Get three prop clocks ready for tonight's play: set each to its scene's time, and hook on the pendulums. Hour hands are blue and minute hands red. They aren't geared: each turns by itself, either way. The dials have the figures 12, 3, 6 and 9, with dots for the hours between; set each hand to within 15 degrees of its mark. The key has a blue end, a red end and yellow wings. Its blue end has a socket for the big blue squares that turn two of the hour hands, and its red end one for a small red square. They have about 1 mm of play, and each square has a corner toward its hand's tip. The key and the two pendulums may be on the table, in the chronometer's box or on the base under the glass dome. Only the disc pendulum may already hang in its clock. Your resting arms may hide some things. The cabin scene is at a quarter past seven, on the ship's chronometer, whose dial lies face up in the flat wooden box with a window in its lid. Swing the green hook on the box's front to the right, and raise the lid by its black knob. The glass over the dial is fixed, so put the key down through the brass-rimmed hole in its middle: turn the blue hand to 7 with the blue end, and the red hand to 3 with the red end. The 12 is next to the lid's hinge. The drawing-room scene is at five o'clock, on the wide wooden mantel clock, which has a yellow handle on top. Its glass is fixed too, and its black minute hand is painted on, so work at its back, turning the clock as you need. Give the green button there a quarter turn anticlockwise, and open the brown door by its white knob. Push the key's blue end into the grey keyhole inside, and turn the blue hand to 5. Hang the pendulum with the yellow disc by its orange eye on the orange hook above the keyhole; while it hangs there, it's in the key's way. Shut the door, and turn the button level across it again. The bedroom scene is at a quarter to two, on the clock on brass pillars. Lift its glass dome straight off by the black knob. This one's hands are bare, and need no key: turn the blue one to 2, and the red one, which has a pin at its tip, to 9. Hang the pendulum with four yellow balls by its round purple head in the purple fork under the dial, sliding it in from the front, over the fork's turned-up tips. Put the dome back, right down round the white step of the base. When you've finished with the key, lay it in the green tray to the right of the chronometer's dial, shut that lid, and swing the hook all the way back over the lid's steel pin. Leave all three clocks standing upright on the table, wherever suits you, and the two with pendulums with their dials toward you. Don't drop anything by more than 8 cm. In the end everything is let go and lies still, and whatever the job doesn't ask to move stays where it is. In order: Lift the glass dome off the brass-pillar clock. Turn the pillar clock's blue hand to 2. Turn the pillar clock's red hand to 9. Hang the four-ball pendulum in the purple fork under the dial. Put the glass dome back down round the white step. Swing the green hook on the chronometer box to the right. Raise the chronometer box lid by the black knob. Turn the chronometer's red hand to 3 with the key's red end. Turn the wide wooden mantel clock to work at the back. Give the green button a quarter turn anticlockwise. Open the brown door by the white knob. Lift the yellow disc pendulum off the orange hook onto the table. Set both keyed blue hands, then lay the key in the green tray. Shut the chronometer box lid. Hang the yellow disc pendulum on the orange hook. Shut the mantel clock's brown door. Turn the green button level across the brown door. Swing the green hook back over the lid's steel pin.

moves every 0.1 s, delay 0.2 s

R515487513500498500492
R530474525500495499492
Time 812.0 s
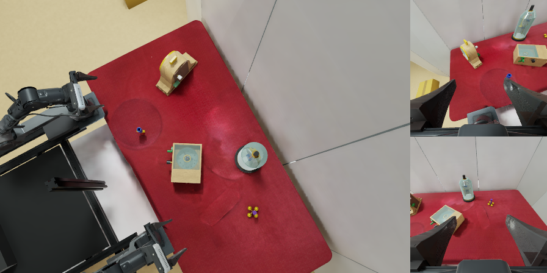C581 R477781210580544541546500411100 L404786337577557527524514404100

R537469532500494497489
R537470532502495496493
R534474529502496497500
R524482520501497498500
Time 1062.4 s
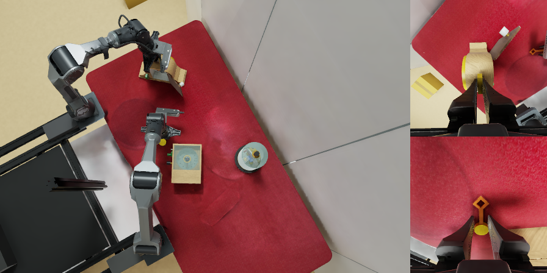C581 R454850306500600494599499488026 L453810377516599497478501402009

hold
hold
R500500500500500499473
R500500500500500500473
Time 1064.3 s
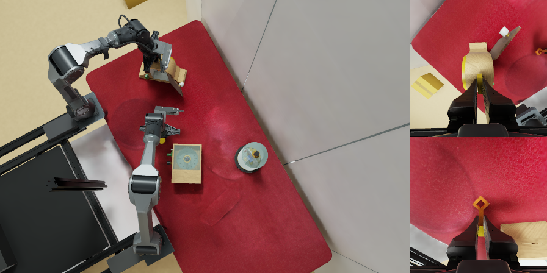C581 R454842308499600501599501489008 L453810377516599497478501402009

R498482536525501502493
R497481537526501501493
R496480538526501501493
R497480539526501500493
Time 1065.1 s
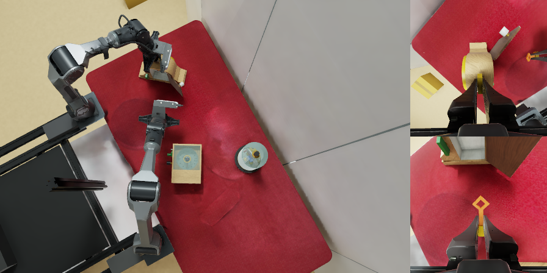C581 R453837330497586552599509490008 L453810377516599497478501402009

R495486538525502496493
R496488537524502495493
R496488537524503495493
R497487536524504494493
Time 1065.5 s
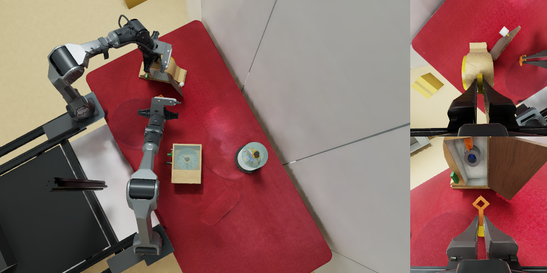C581 R452834340501572570599508490008 L453810377516599497478501402009

R497487535524505493493
R497485534525505493493
R497483534526505492493
R498482525519504495493
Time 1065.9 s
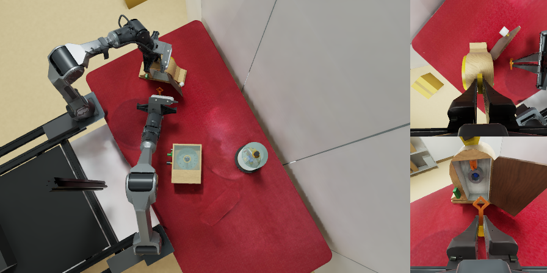C581 R451835349508553584599505488008 L453810377516599497478501402009

R499482523517504495493
R499483522517503496493
R498483522517503496493
R498485516513502497493
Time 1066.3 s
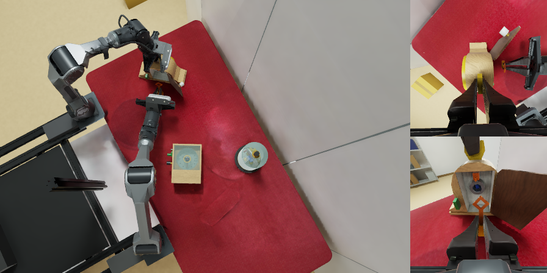C581 R451834357515536592599501484008 L453810377516599497478501402009

R497485514511502497493
R497485514511502498493
R497485515512502497493
R497485514511502497493
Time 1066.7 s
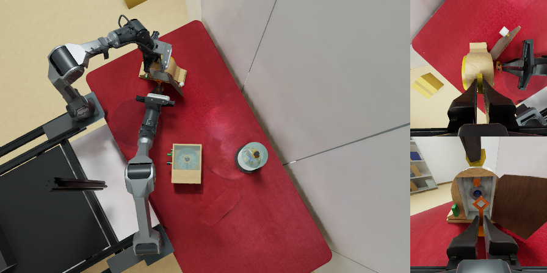C581 R451834361518525595598500482008 L453810377516599497478501402009

R497485514511502497493
R497485512510502498493
R498485509508501499493
R498486506506501499493
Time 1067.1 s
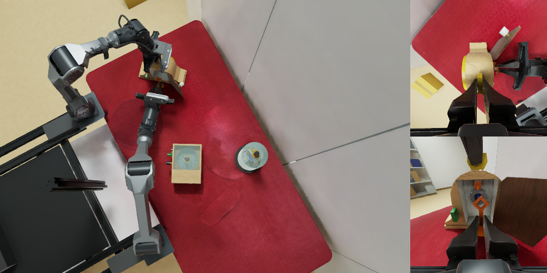C581 R451834364521516597598499479008 L453810377516599497478501402009

R498486505505500499493
R498486505504500499493
R498486505504500500493
R497489504503500500493
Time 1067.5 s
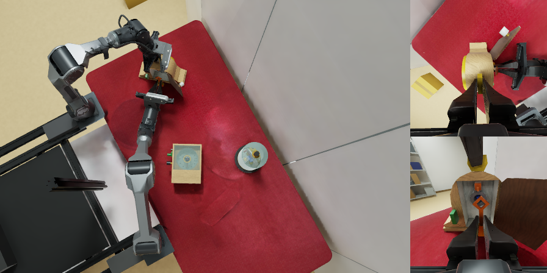C581 R451834365521514597598499479008 L453810377516599497478501402009

R498492503
R499495501
R500497501
hold
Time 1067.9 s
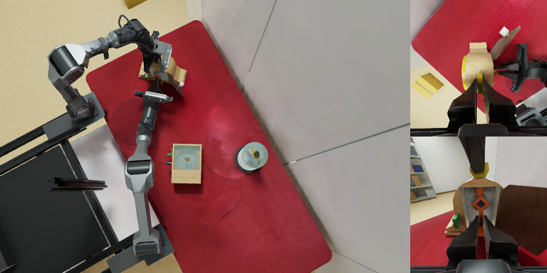C581 R450831366521511597598499479008 L453810377516599497478501402009

R501498500
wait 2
R501498503502500499493
R501496505
R501497506503501499493
R501500506
R501504507502501499493
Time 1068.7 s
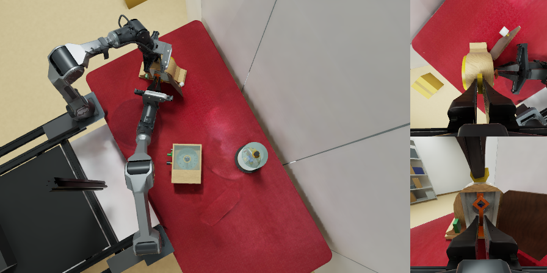C581 R450829367522509597598499478008 L453810377516599497478501402009

R500505506
R500506503
R500507501
R500507500
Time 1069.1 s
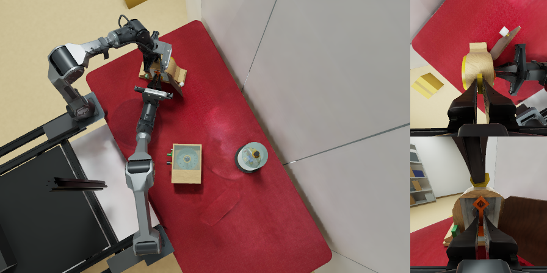C581 R451827369523506597597499477008 L453810377516599497478501402009

R500508500
R500508499
R500507499
R500504499
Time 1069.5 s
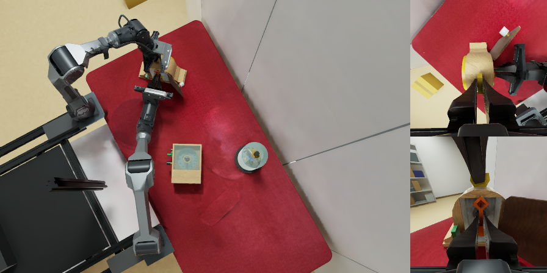C581 R451828369523506597597499477008 L453810377516599497478501402009

R500502500
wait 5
R500501501
R500502501498500501493
R500501503497500501493
R501498505496501501493
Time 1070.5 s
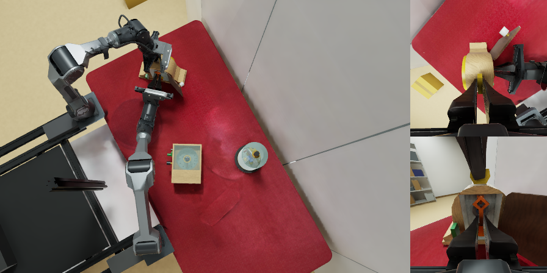C581 R451829369523506597597499477008 L453810377516599497478501402009

R502497507496501501493
R502497507496501501493
R503498506497501501493
R504500505
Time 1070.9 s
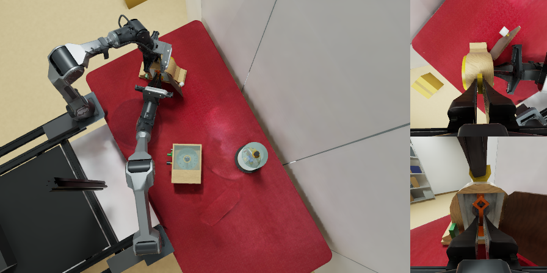C581 R451830371523511597597499477008 L453810377516599497478501402009

R504501503
R504502501
R503502500
R502500500
